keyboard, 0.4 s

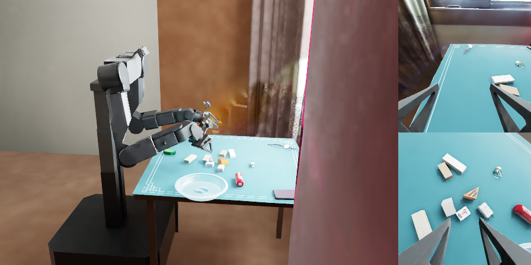R 40 723 1732, 51 81 30, 62 -11 -78, 54. L 99 698 2055, 94 34 -9, -9 -3 -100, 99. Camera 816, 0 34 94, 100 0 0

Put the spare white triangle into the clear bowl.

R> f8 w35 k4 q12 j9
